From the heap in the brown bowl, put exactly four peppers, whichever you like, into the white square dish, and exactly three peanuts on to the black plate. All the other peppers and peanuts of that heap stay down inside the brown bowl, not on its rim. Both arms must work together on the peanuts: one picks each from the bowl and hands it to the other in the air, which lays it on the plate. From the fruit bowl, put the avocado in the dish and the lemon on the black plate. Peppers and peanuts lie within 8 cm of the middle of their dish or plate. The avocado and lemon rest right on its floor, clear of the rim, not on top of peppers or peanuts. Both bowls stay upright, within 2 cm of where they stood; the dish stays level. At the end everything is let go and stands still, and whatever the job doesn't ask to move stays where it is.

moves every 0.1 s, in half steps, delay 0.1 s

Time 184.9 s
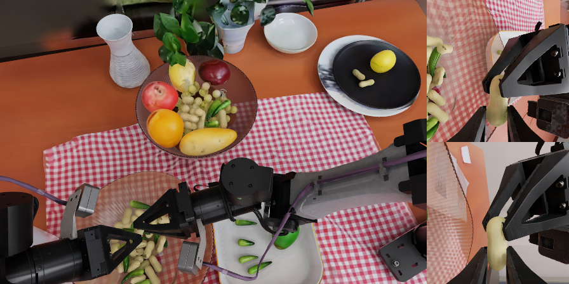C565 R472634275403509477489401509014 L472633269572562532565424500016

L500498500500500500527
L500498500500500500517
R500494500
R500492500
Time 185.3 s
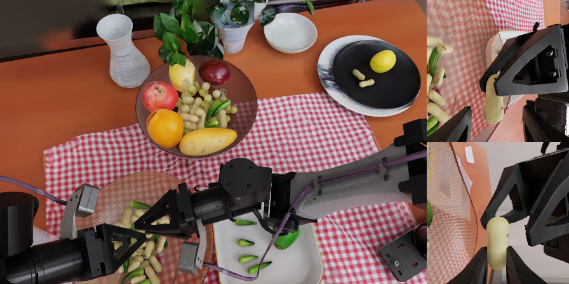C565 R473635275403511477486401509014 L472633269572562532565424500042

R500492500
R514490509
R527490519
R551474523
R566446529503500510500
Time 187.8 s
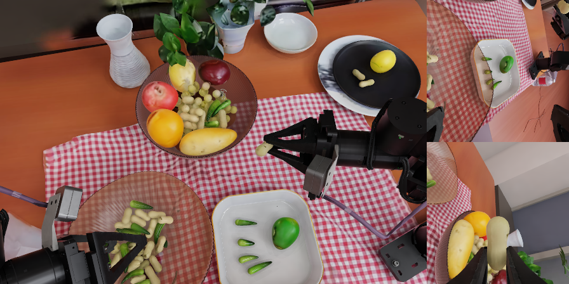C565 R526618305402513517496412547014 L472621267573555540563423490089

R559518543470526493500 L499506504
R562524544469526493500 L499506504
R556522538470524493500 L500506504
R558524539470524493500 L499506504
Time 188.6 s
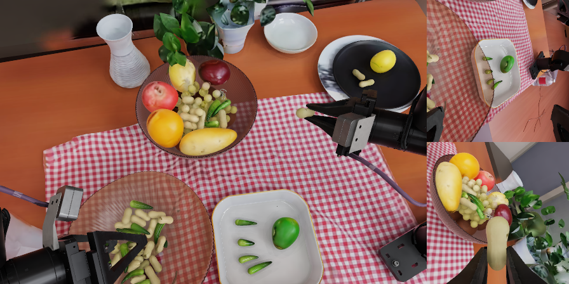C565 R545622320412524541510424565014 L472622267573556539563423490089

R551520530473518498500
R552520532475518499500
R553518530474518501500
R548510531478516502500
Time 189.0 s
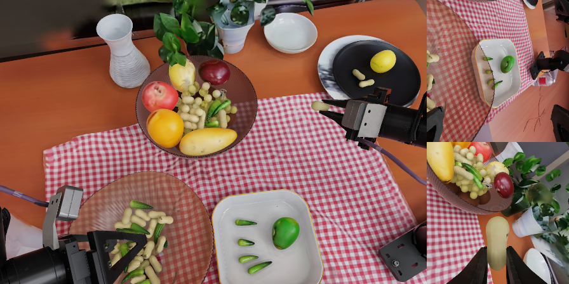C565 R556628327420535550518435574014 L472622267573556539563423491089

R550510533476518502500
R549510535476518502500
R545506534478518501500
R546508536478518501500
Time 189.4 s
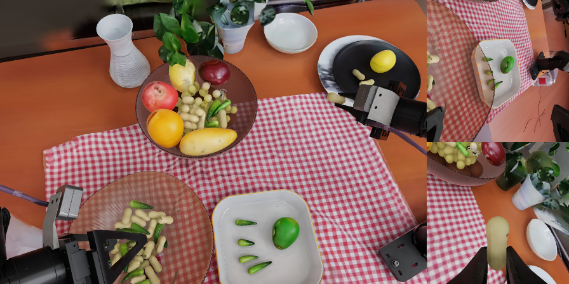C565 R565632332428542555526443578014 L472622267573556540563423490089

R550510538478520502500
R548508537480518503500
R550510538480518503500
R549510540478518501500
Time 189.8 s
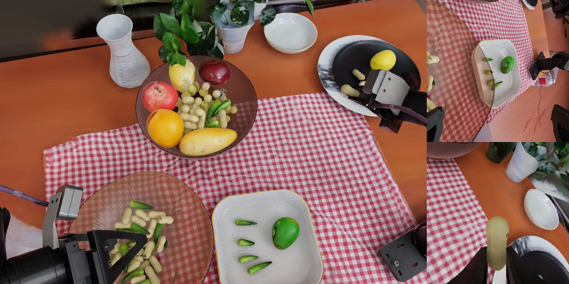C565 R576637339438551559538454580014 L472622268573555540563423490089

R544506537482518502500
R547508541480518501500
R554512544478522501500
R552510543481522499500
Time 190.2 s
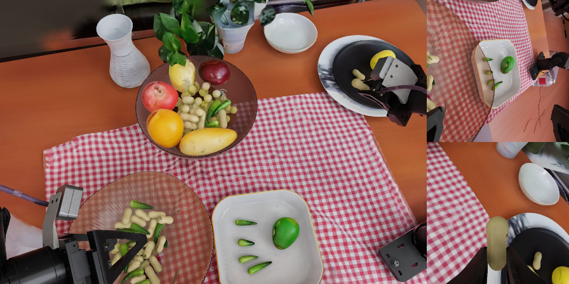C565 R584641345446559559547463580014 L472622268573555540563423490089

R554514544481524499500
R558516545480524497500
R556514544480524497500
R562516546480526497500
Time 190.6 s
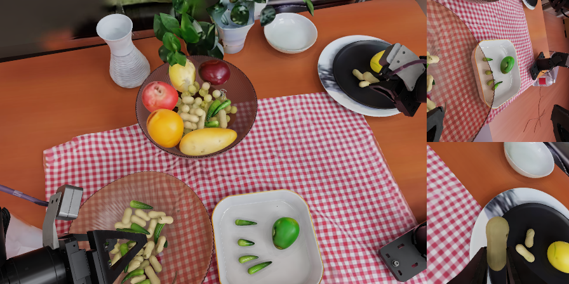C565 R592645351453566559555470578014 L472622268573555540563423490089

R564518547478528496500
R559518543479526499500
R561520544477526498500
R565522543477528498500
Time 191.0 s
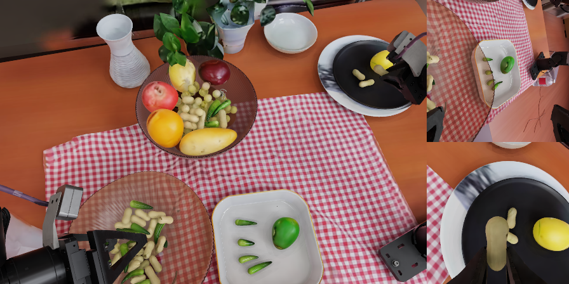C565 R602649358463574556565477573014 L472622268573555540563423490089

R559520541480526497500
R556536533475524497500
R552552528470524500500
R546550521472520500500
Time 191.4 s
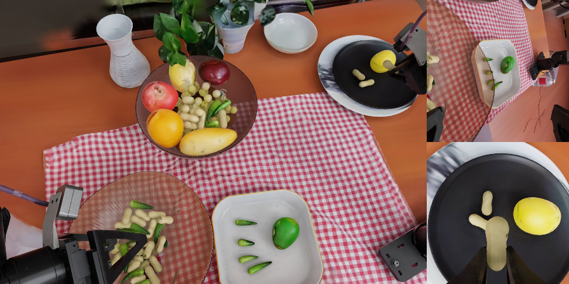C565 R611654365472581551574484565014 L472622268573555540563423490089

R530562507471514502500
R515570493471508504500
R505566491475506505500
R503554491479504505500
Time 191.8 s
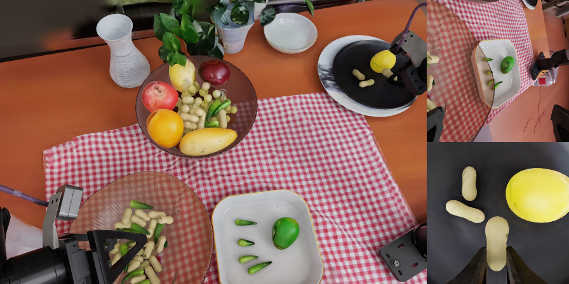C565 R615665366475588540578494562014 L472622268573555540563423490089

R503534492486502503500
R504518500492502504500
R504512501495502502500
R504508501495502502514
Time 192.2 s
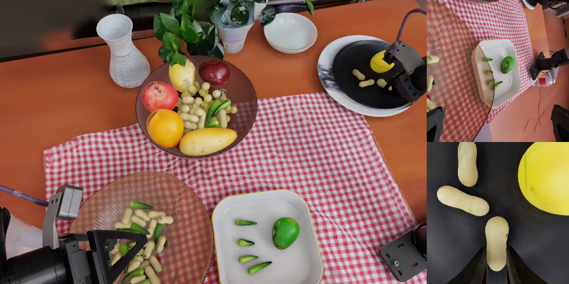C565 R615671364475591533579499561014 L472622268573555540563423490089

R504508501495502502513
R502508501495502502508
R501508498495500502500
R503484503502500501500
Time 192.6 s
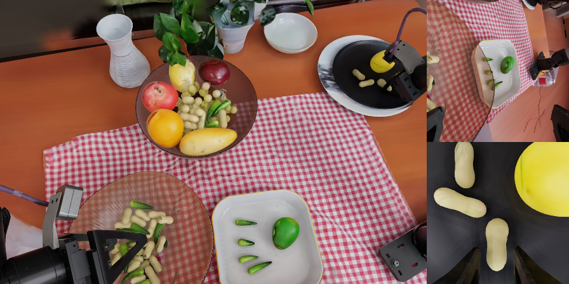C565 R616671365475591534579499561027 L472622268573555540563423490089

R505460510511500500500
R505430517518500498500
R505404521527500497500
R507396522529500496500
R505420517522500498500
R505436510518500498540
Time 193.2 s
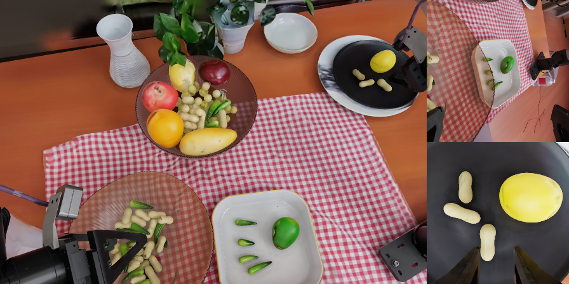C565 R616661367477587543579491560027 L472622268573555540563423490089

R504446508515500499540
R502444505515500499540
R502444505515500499524
R503452503513500499514
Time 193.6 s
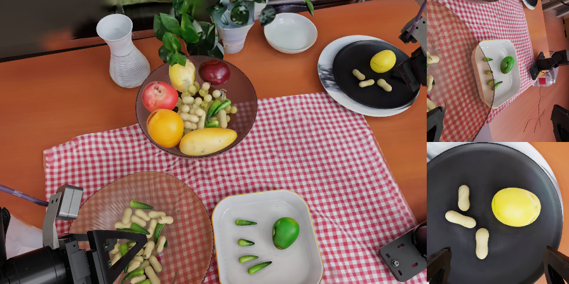C565 R616652368478583551579484559081 L472622268573555540563423490089

R501462503511500500500
R501468503508500501500
R501468503508500501500
R501468503508500501500
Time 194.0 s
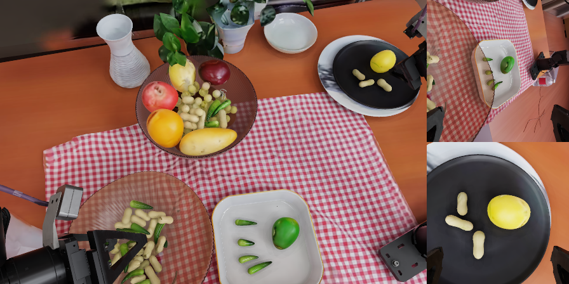C565 R616648369479581554579481559089 L472622268573555540563423490089

R501464503509500499500
R501470503508500501500
R501476503
R501480503
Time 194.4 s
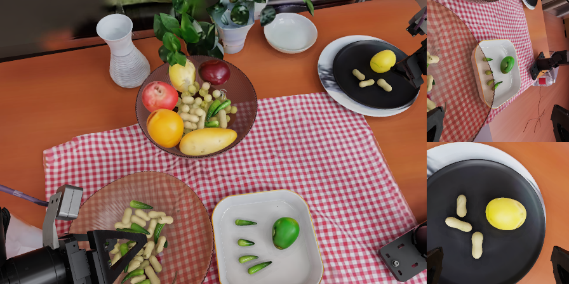C565 R616646369479580556579480558089 L472622268573555540563423490089

R501482503
R501482503
R501482503
R501482503
R501484503
R501486503
R499490504
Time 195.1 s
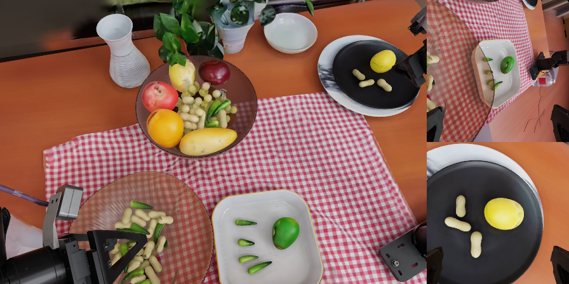C565 R617645369480580557579479558089 L472622268573555540563423490089

R497492503
R497492503
R497492503
R497492503
R497492503
R497492503
R499494504
R499496504
